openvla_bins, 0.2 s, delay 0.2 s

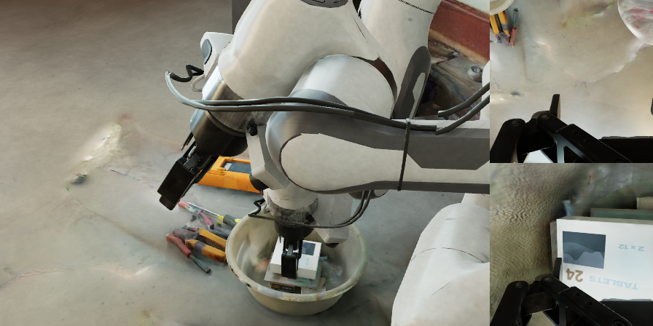R 100 188 1217, 8 66 75, -22 74 -63, 88. L -79 30 811, -42 57 71, -47 53 -70, 88. Camera 896, 0 -82 -58

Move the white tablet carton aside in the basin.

128 127 129 128 128 128 255 128 128 128 128 128 128 255
